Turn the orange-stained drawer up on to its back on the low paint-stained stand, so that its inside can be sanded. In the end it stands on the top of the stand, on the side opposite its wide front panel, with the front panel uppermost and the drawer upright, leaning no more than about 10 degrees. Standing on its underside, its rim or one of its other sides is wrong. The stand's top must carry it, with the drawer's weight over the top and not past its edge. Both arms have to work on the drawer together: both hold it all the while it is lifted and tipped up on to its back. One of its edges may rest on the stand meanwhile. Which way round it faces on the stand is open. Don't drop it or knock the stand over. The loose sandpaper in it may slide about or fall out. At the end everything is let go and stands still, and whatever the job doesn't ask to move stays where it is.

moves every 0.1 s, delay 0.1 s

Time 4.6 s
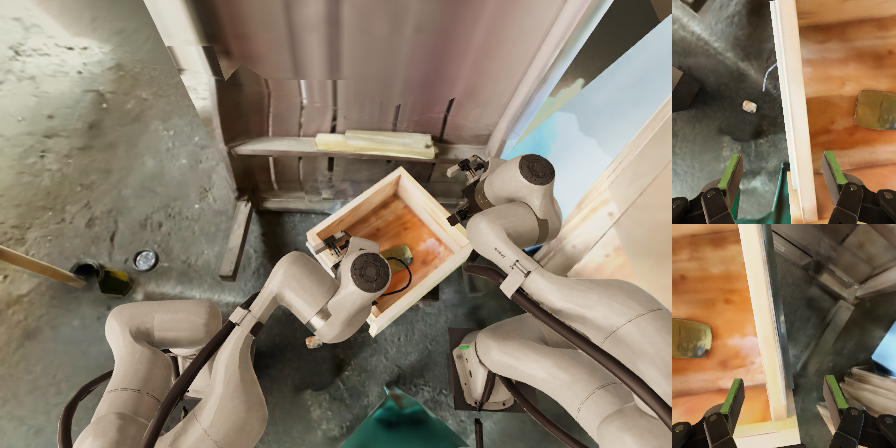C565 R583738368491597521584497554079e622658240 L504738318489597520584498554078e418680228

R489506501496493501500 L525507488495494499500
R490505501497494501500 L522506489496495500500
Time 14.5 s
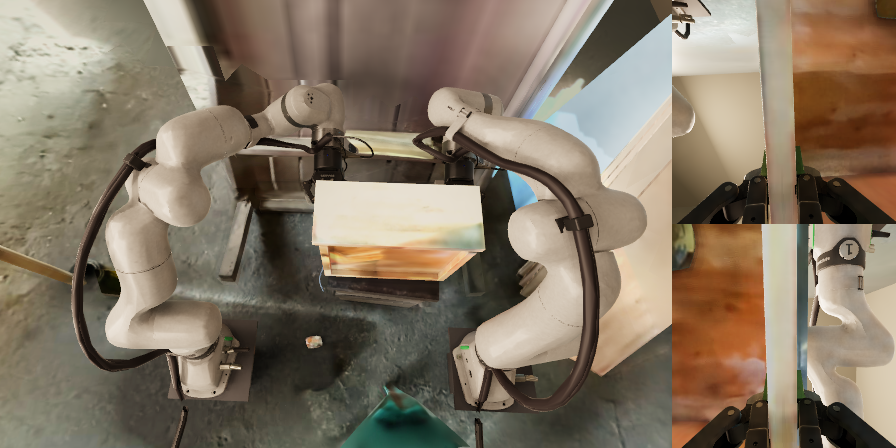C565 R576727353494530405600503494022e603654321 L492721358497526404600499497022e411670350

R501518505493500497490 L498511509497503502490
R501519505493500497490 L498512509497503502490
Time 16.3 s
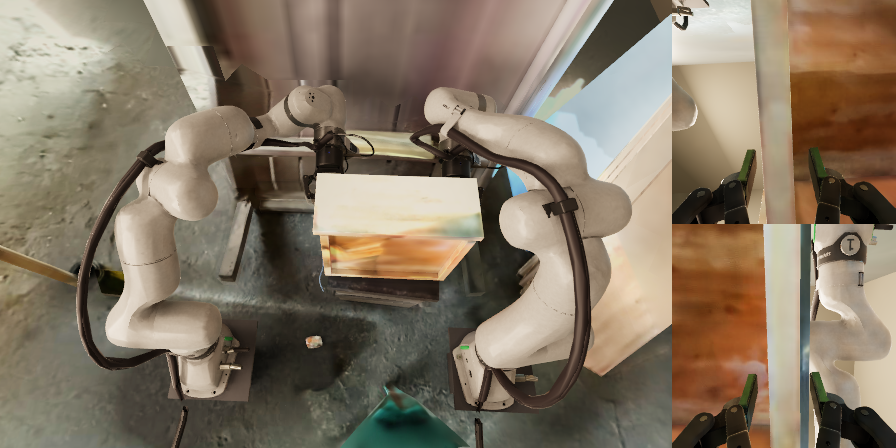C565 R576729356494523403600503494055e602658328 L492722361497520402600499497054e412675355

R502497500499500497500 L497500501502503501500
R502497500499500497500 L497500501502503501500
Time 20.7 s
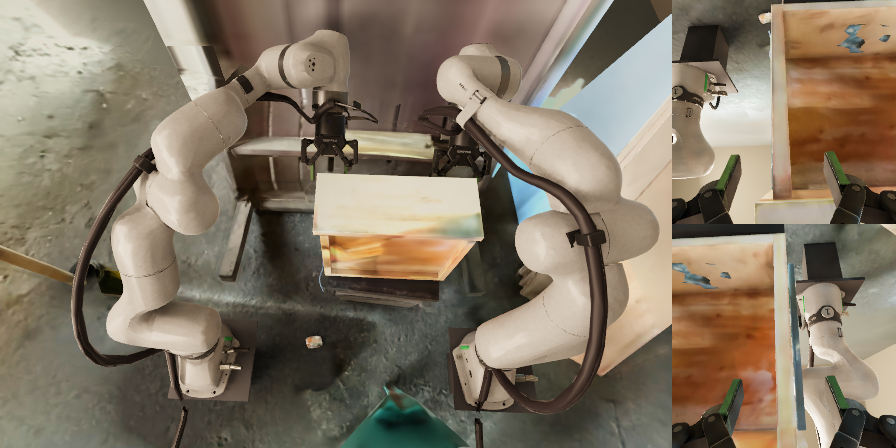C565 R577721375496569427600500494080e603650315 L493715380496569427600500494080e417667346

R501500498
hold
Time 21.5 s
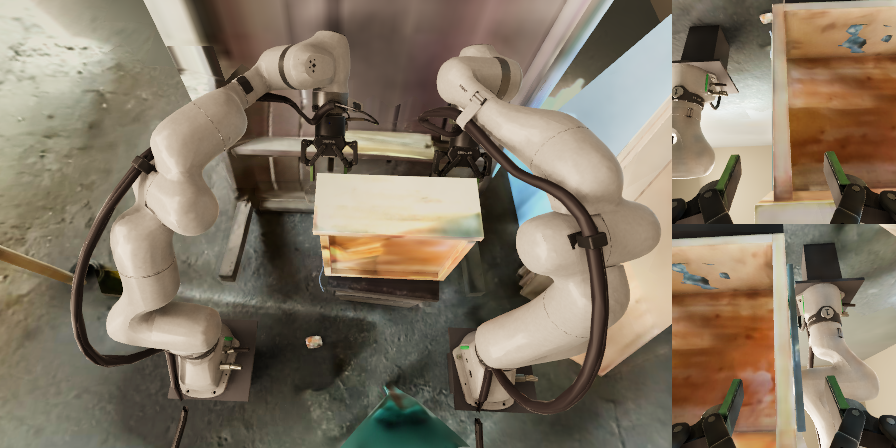C565 R577721375496569428600500494080e604650314 L493715379495569428600501494080e417667346

hold
hold
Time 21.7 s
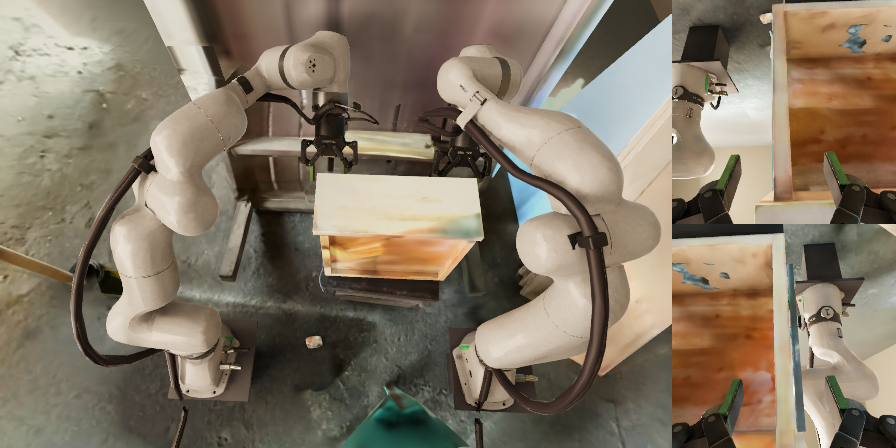C565 R577721375496569428600500494080e604650314 L493715379495569428600501494080e417667346

hold
hold
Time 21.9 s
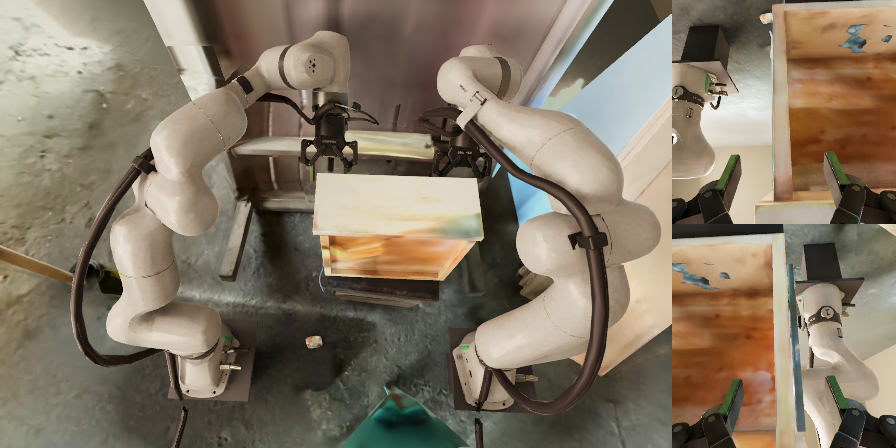C565 R577721375496569428600500494080e604650314 L493715380495569428600501494080e417667346

hold
hold
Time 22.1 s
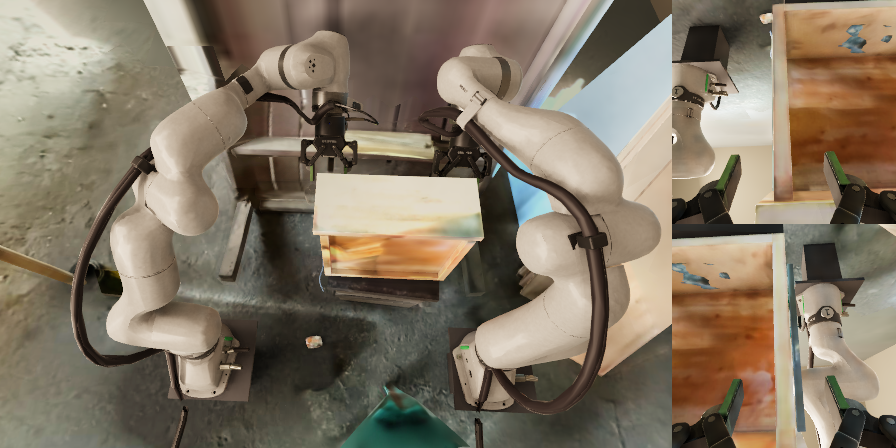C565 R577721375496569428600500494080e604650314 L493715380495569428600500494080e417667346

hold
hold
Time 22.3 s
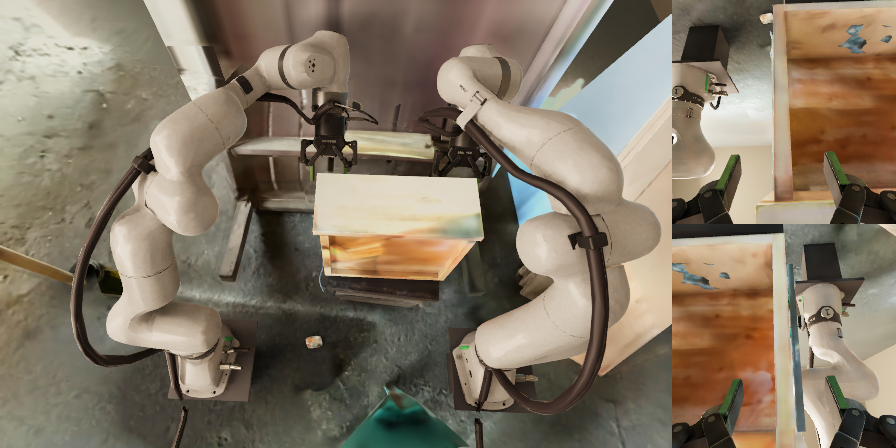C565 R577721375496569428600500494080e604650314 L493715380495569428600500494080e416667346

hold
hold
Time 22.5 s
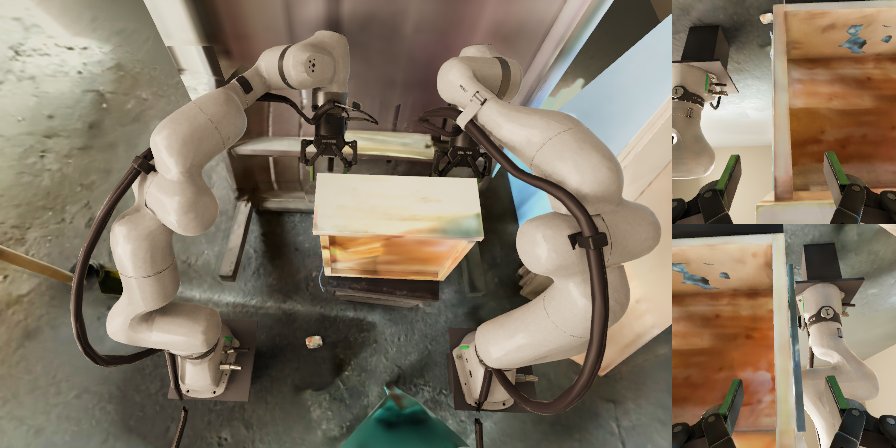C565 R577721375496569428600500494080e604650314 L493715380495569428600500494080e416667346

done
